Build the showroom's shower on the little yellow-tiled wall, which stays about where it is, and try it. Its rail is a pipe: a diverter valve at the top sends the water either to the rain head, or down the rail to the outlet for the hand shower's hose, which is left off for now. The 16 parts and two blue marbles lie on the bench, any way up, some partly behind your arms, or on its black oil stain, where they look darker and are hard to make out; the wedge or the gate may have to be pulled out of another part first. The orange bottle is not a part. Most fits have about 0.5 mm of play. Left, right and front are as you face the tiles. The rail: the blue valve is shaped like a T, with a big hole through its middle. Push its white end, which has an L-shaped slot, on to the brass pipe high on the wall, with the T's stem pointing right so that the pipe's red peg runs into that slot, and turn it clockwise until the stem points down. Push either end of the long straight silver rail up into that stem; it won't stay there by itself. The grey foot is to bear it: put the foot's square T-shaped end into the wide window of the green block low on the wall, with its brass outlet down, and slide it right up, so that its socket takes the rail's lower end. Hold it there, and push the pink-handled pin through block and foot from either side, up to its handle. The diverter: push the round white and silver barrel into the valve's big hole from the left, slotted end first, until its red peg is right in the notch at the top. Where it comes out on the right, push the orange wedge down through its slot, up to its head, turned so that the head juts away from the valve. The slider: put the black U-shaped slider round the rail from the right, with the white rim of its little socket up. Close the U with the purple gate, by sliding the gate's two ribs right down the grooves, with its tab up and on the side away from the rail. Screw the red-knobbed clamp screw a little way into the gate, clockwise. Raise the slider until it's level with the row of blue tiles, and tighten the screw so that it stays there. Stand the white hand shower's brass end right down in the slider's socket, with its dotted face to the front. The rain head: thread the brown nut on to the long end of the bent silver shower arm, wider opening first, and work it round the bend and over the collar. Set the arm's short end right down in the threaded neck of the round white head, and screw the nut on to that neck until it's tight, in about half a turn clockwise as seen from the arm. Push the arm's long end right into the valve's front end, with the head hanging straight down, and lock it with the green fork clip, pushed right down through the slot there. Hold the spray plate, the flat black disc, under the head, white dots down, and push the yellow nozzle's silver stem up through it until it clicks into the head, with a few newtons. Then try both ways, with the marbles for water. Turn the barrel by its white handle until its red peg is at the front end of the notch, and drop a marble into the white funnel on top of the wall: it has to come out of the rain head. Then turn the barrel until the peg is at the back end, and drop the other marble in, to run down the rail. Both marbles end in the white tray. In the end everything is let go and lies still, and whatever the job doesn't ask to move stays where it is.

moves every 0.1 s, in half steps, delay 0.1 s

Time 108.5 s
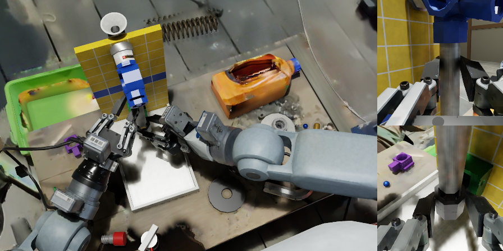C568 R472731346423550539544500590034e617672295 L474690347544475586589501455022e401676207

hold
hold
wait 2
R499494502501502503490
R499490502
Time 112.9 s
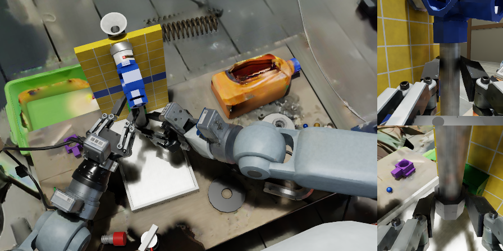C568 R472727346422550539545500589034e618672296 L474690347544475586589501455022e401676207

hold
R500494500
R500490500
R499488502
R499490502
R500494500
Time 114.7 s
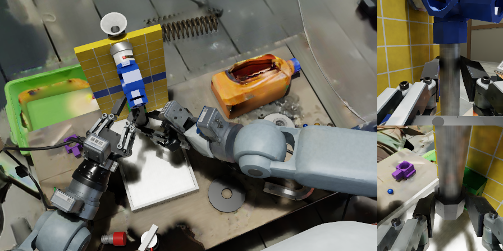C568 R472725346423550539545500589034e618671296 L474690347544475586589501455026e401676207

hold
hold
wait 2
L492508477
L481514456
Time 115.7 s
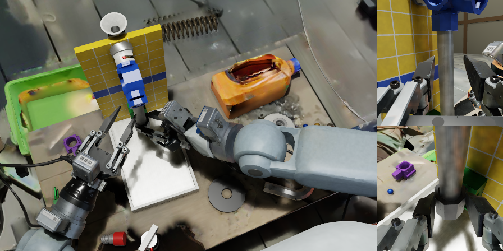C568 R472725346423550539545500589034e618671296 L470695336549482585587504451033e398670199

L485538455481514525500
L489538452479516526500
L490538449479518526500
L488538450479518526500
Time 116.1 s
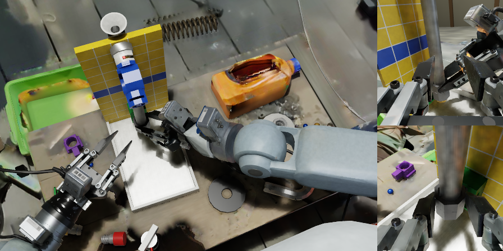C568 R472725346423550539545500589034e618671296 L468704327559504580580511441033e392660193

L488540450479518526500
L488538450481518527500
L487540447481518527500
L487540447479516526500
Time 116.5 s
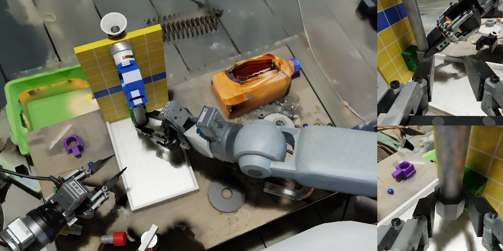C568 R472725346423550539545500589034e618671296 L465713316566528570569515429033e388649190

L485538447479516526500
L487536445479518526500
L484536444479518526500
L484532444480518524500
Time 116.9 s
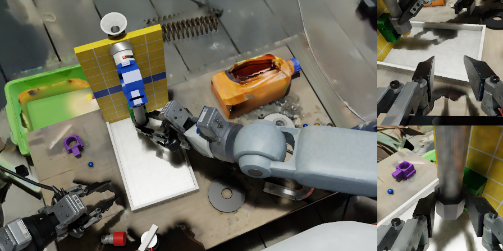C568 R472725346423550539545500589034e618671296 L462722305566551555556515419033e386642188

L482530443479516526500
L480530442481516527500
L481526441481518525500
L478526437479516526500
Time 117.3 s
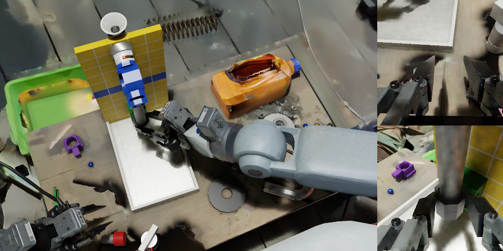C568 R472725346423550539545500589034e618671296 L458729293560570538543511410033e385638187

L479520440481514525500
L483514446483514521500
L487510458487512516500e501504496
L488506470491508512500
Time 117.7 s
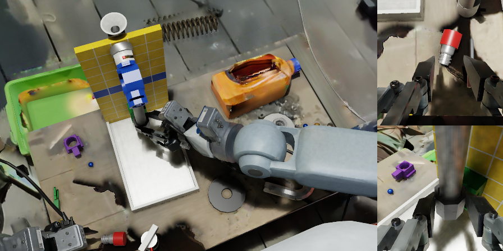C568 R472725346423550539545500589034e618671296 L453733281550584522532505405033e384636187

L494506472492506510500
L493506474492506510500
L495502481495504507500
L495502485496504505500
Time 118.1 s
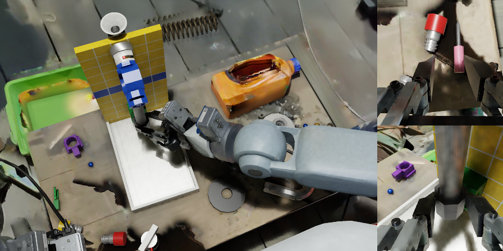C568 R472725346423550539545500589034e618671296 L451734276545588515528502404033e385637187

L495504485496504505500
L494504487496502505500
L497502486496502505500
L495502485496504505500
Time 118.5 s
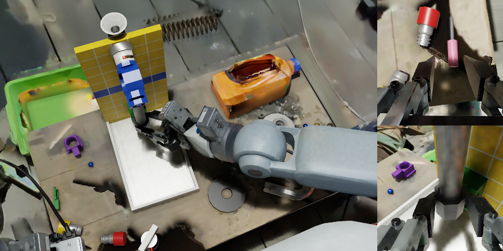C568 R472725346423550539545500589034e618671296 L450735274542590512526501403033e385636187

L497502490
L498500495
hold
hold
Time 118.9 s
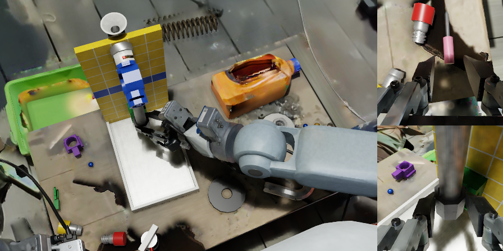C568 R472725346423550539545500589034e618671296 L449735272541591510524500403033e385637187

hold
L505516498499496502500
L513530501501494503500
L520534497
L519532497501498498500
L511528500
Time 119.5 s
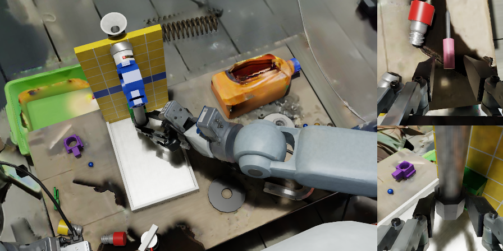C568 R472725346423550539545500589034e618671296 L451740273539591512527501404033e385639188

L509526499
L506518502
L504512500
L500508500499500502467
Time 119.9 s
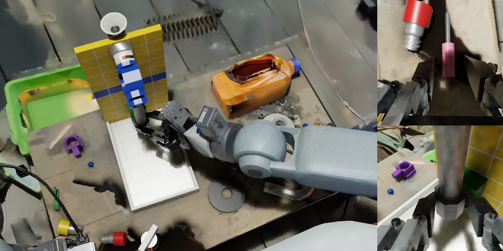C568 R472725346423550539545500589034e618671296 L453744273540591512527501404033e385641189

L502504501500500500467
L502502501500500500478
L500502500500498500488
L500502500500498500488
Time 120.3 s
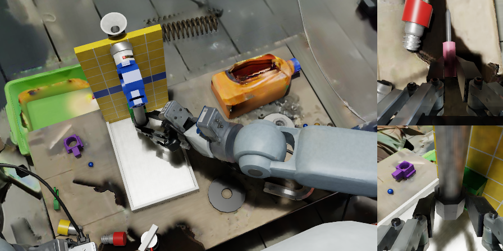C568 R472725346423550539545500589034e618671296 L453744273539591512527501404013e385642189

L501502498498500499488
L501484498
L500468500
L499460504
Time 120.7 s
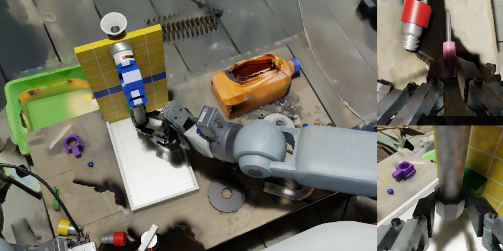C568 R472725346423550539545500589034e618671296 L453743272539591512528500404013e385641189

L499464502
L501474503
L499482502
L500490500
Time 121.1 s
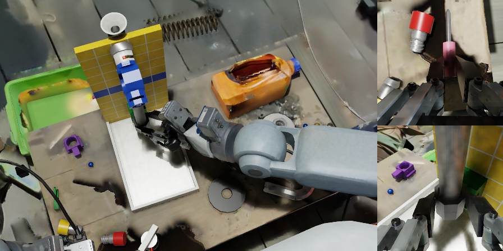C568 R472725346423550539545500589034e618671296 L453737273539591512527501404013e385638188

hold
hold
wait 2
L499492530511500500490
L500482560521500502490
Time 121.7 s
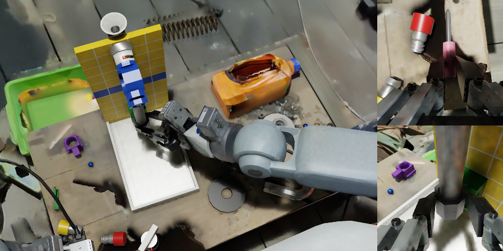C568 R472725346423550539545500589034e618671296 L453735273539591513528502404013e385638188

L500480565523500501490
L501486567523502501490
L498496570523502503490
L497500568521500502490
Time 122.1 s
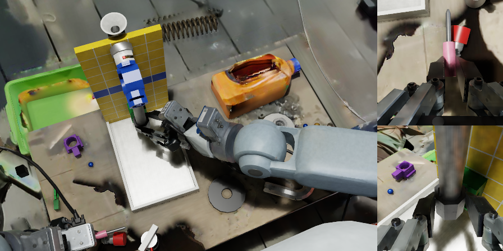C568 R472725346423550539545500589034e618671296 L453732286538588527527518405013e385639189

L494502569518500503490
L493504572518500503490
L495504573519500501490
L491504572518498503490
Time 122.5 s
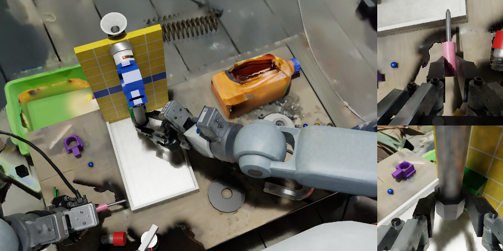C568 R472725346423550539545500589034e618671296 L452732300537584539526531409013e385645193

L492504574520498504490
L494502569518500503490
L494502569517500505490
L494498575519500506490e515540523
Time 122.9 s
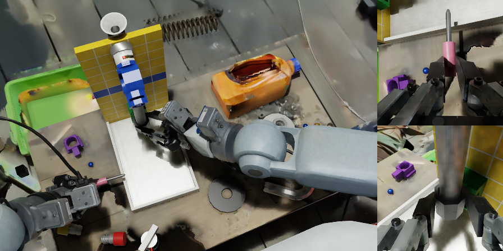C568 R472725346423550539545500589034e618671296 L450733315534579551526544414013e387651198

L497498568518500503490e515540521
L497496568518498503490
L498494570520498504490
L501492567520500504490
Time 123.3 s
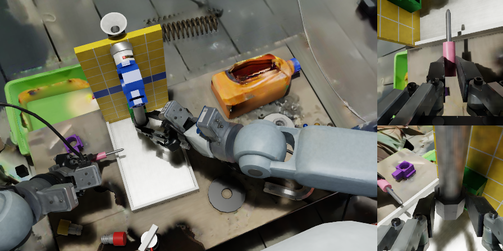C568 R472725346423550539545500589034e618671296 L450731329532572562524557421013e389658202

L498498538510500502490
L501500530508500501490
L503496536510500502490
L506496535510500502490
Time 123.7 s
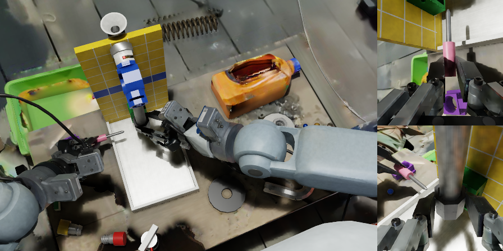C568 R472725346423550539545500589034e618671296 L450730338530567568523564427013e391661206

L502496529507500503490
L501500524506500502490
L503498520
L502500516504500501490
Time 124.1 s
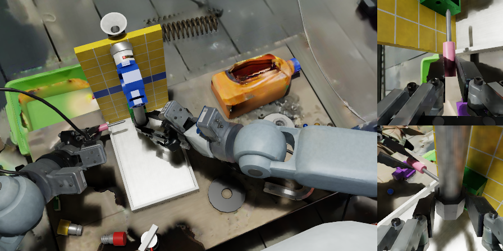C568 R472725346423550539545500589034e618671296 L450729343529564571522568430013e392664208

L502500516506500502490
L502502516
L505502515504500500490
L502500512
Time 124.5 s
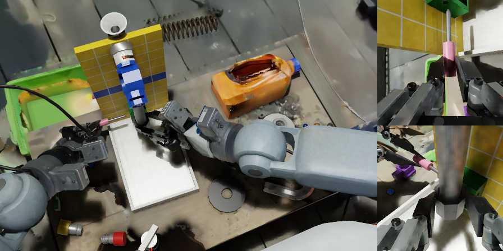C568 R472725346423550539545500589034e618671296 L450728346528562573522570432013e393665210

L501502503
L502504501
L503504499
L503504499
L502504501
L502504501
L502504501
L504502500
L504502500
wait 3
L506502500
L508502501
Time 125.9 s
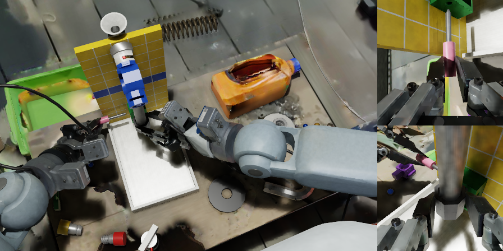C568 R472725346423550539545500589034e618671296 L450728347528561574522571433013e393665210

L508502501
L508500501
L508498501
L509498499
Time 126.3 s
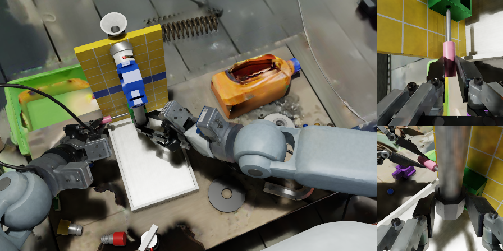C568 R472725346423550539545500589034e618671296 L452728348528561574522571433013e394666211

L512498503
L516500504
L517500505
L512500503
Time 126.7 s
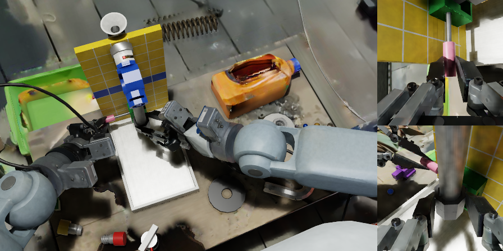C568 R472725346423550539545500589034e618671296 L454728348528561574522571433013e394667212

L508500501
L507500503
L508500501
L504500500
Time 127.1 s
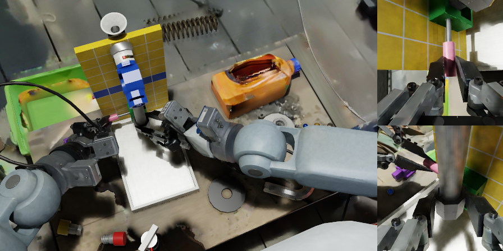C568 R472725346423550539545500589034e618671296 L455728349528561574522571433013e395668213

hold
hold
L510500502
L517500505
L516500504
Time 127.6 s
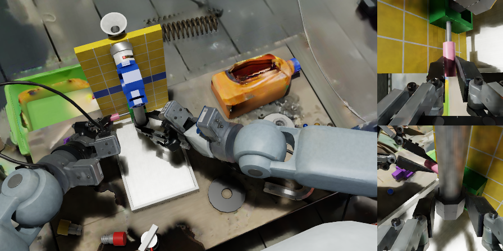C568 R472725346423550539545500589034e618671296 L457728349528561574522571433013e395668214

L512500503
L513500505
L516500504
L514500503
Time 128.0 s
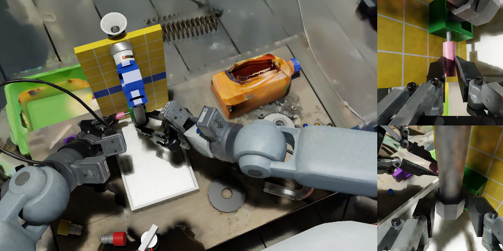C568 R472725346423550539545500589034e618671296 L459728350528561574522571433013e396669215

L514500503
L512500503
L507500503
L506500502
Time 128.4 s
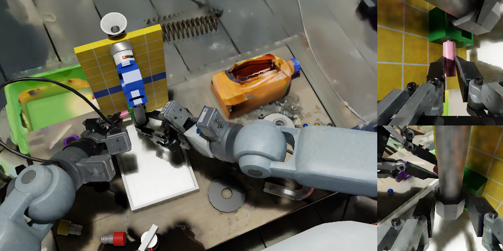C568 R472725346423550539545500589034e618671296 L461728351528561574522571433013e397670216

L504500501
hold
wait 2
R499498502502500501514 L502500501500500500514
R499498502502500501513 L502500501500500500514
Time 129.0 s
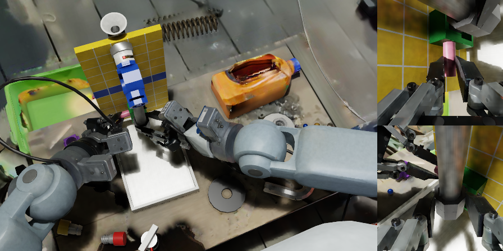C568 R472725346423550539545500589034e618671296 L462728351528561574522571433014e397670217

R500498500500500500511 L502500501500500500511
R502514490
R501518487
R501518487
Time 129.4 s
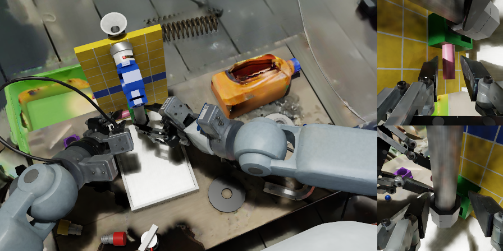C568 R472722348422548541546499589046e618671296 L463728351529561574522571433025e397671217

R501518487
R516510481 L490486481
R531500471 L485470462501500498500
R537498467 L490470444497496492507
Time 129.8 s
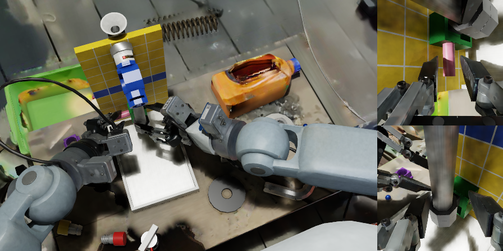C568 R474721348422548541546498589046e620669296 L461727349528561574522571433025e396669215

R530502462494496498500 L499474437497494486507
R521508470494496498500 L512482432496492479505
R513512473494498498500 L514492426493490476500
R507516477494498498500 L515496446494492483500
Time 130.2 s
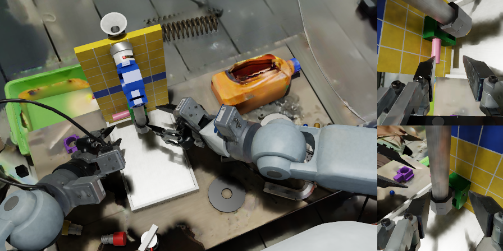C568 R479717345422547541546498589046e625665294 L461722336532560574534566432032e393664204

R504520480495496496500 L513496447494490483500
R503522482495498496500 L516494438494488476500
R500522483495498496500 L515500441495492481500
R501522481494496498500 L517498440493492480500
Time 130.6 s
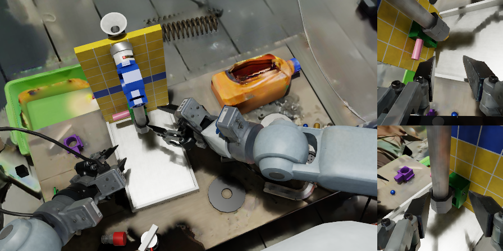C568 R480717345422547542546498589046e626664294 L464722325535558574548557433032e392661193

R499522480494496498500 L518494434493488476500
R502524484495498496500 L515496441495490481500e502474451
R503524486495498496500 L517498440493492480500e501472453
R502524484495498496500 L518494434493488476500
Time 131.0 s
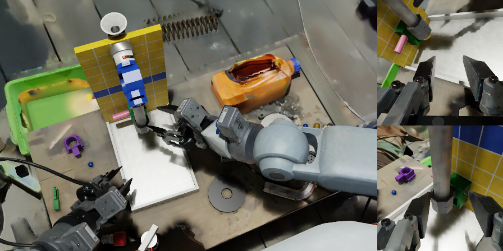C568 R480717345422547541546498589046e626664294 L468721313538556574560545435032e392655184

R502524484495498496500 L515498441493490480500
R502522484495498496500 L518498438493492480500
R500522483494498498500 L516496433492488477500
R500522483494498498500 L514500437491490479500
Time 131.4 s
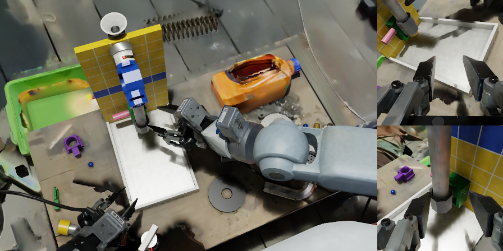C568 R480717345422547542546498589046e626664294 L470720302541552575572532438032e391647178

R501522481495498496500 L519502436491490479500
R501524481495496496500 L516506433491488479500
R499522480494496498500 L518508434490490481500
R500522483494498498500 L511512444491492484500
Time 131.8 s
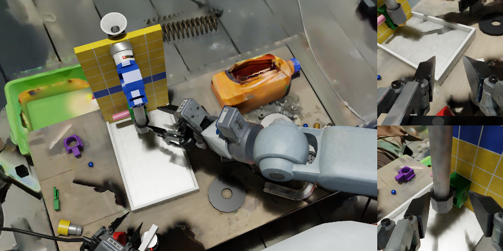C568 R480716345422547541546498589046e626664294 L473720290542550575581517443032e389637174

R501524486495498496500 L509514456493492486500
R502524484495498496500 L504518463493494491500
R502524484495498496500 L504514469494496493500
R500524483494498498500 L499512476495496496500
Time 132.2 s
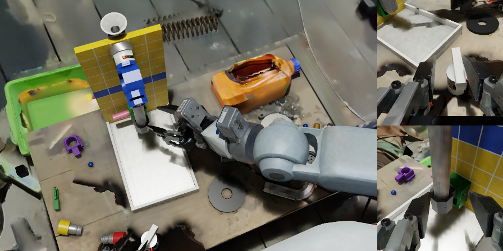C568 R480716345422547542546498589046e626664294 L476722282544549575584507446032e389633174

R500524483494498498500 L498510482497496497500
R500524483495496496500 L500510485497496497500
R502526484495496496500 L498512484497496497500
R502524484495498496500 L498512484497496497500
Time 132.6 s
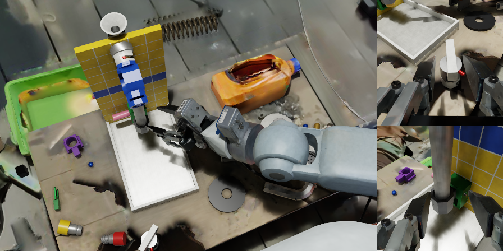C568 R480716345422547541546498589046e626664294 L476723278543549576586504449032e389633173

R502524484495498496500 L497512486497498497500
R500524483493498495500 L498510488
R501524481493498497500 L497508492
R498520482494498498500 L497504497
